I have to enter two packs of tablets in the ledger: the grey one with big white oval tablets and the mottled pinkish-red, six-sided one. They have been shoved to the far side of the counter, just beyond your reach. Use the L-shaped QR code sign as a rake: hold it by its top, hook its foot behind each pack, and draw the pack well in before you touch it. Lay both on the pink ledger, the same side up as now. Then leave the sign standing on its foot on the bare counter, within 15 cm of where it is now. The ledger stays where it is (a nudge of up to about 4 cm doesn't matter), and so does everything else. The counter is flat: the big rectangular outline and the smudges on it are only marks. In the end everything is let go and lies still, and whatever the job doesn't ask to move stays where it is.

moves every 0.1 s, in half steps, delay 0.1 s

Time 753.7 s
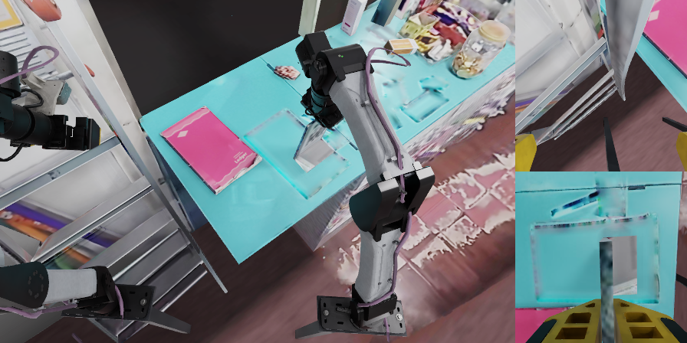C559 R544649378520592535563515424006 L405633348503589546600497498094

R502422580566512538495
R499428587566512538495
R496430593568512536495
R495432597570512536495
R495430597572512537495
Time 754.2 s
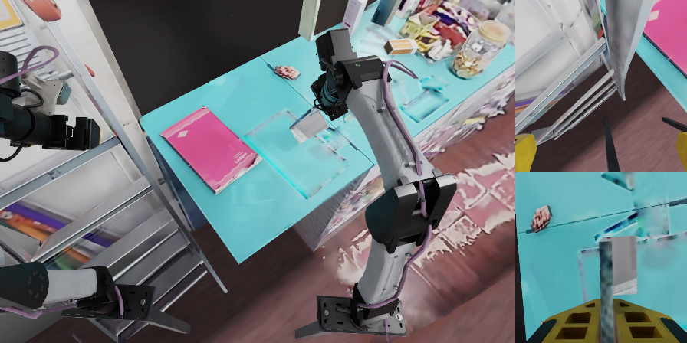C559 R548647391510581558550546426006 L405633348503589546600497498094

R492426600574512539495
R492420602578512540495
R489418604580512538495
R487418604580512538495
R484418609580510536495
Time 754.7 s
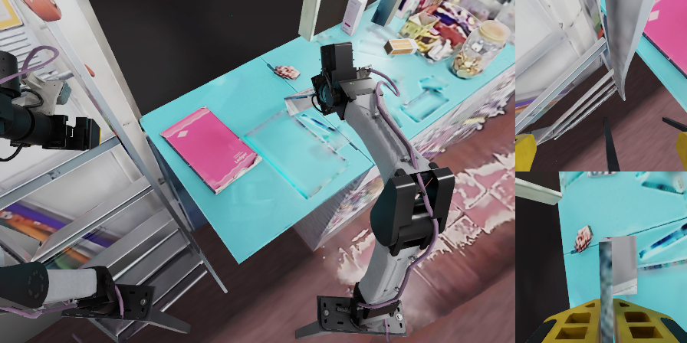C559 R548651406506564577534571438006 L405633348503589546600497498094

R486430613578512536495
R490444590560508526495
R491462584551508522495
R493464584547506520495
R494458580546506517495
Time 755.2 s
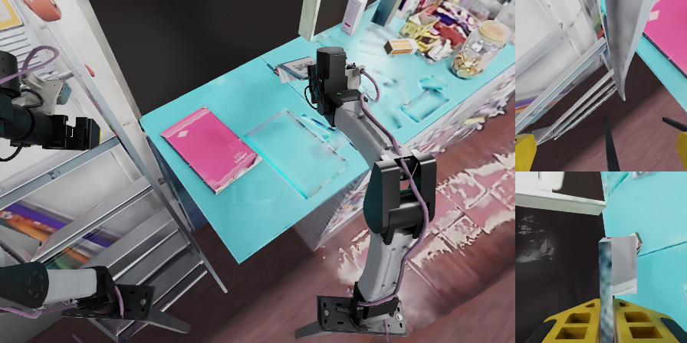C559 R545651422504543590519588457006 L405633348503589546600497498094

R491456586546506517495
R493448588547506518495
R492436582547504518495
R492446580546504517495
R493456574542504515495
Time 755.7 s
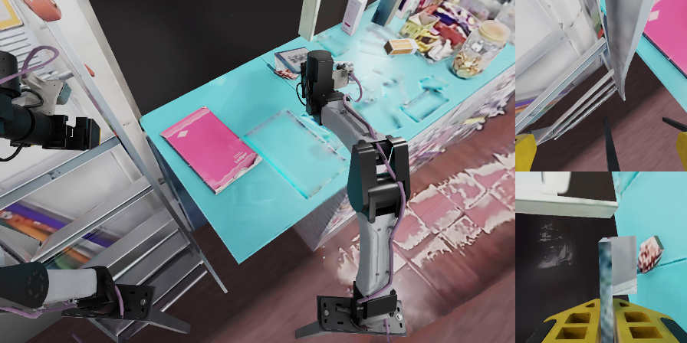C559 R542659436505533594512593466006 L405633348503589546600497498094

R496450558538504512495
R496458550535502511495
R497458544533502511495
R497452544535502511495
R496454538533500511495
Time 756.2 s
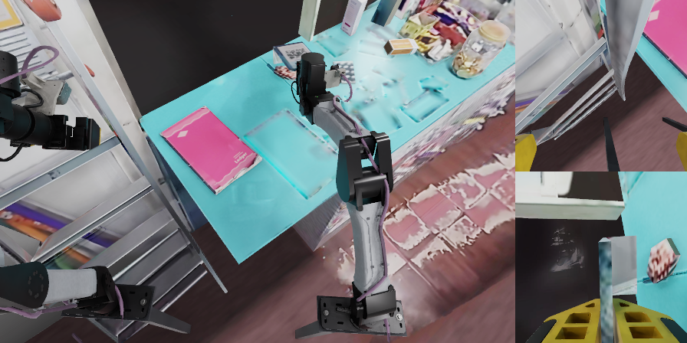C559 R541666446507527596508596472006 L405633348503589546600497498094

R498454530529500508495
R498450528529500508495
R499446524529500508495
R499444524529498508495
R500442520527498505495
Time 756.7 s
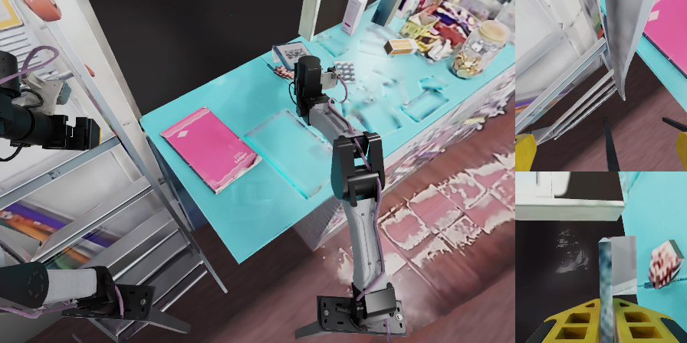C559 R540670450508525597506597475006 L405633348503589546600497498094

R500442520525498505495
R500444520525498505495
R500444518525498505495
R501446515524498505495
R502446513524498505495
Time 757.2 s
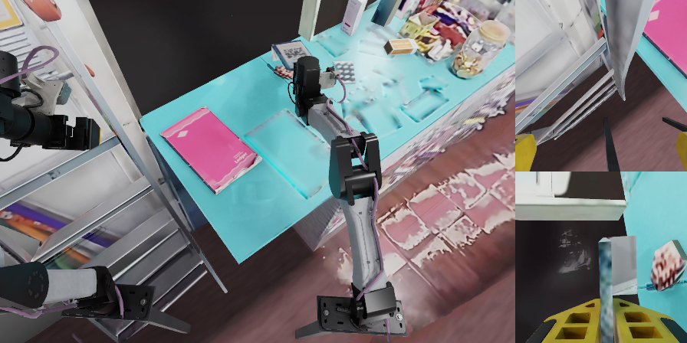C559 R540671452508523597506597476006 L405633348503589546600497498094

R502440511524498505495
R502438511524498505495
R502438511524498505495
R502438511524498505495
R502438511524498505495
R502438511524498505495
R502440511524498505495
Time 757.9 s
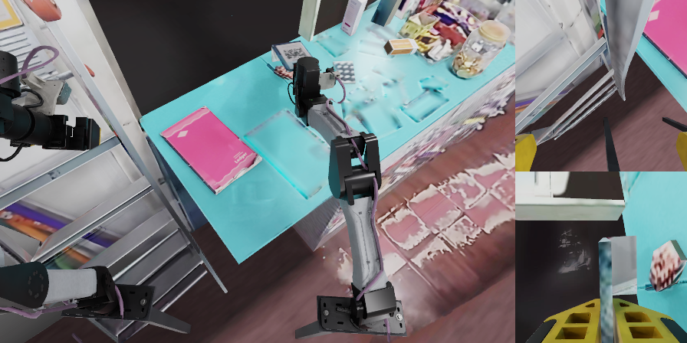C559 R540671452508523597506597477006 L405633348503589546600497498094

R502448509520498504495
R501462506516498503495
R497472504512498502495
R495476503510498502495
R495478503508498502495
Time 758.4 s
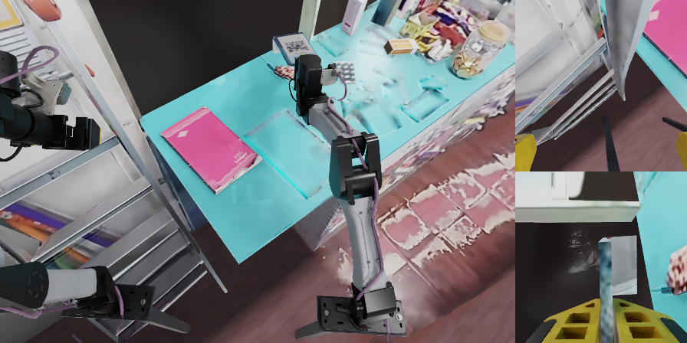C559 R540667453508517598504598482006 L405633348503589546600497498094

R495478503508498502495
R496480501508498502495
R496484501508498502495
R496488501506498501495
R496486501506498501495
R496488501506498501495
R496486501506498501495
R496486501506498501495
R496486501506498501495
R496486501506498501495
R496486501506498501495
R495488507504496501495
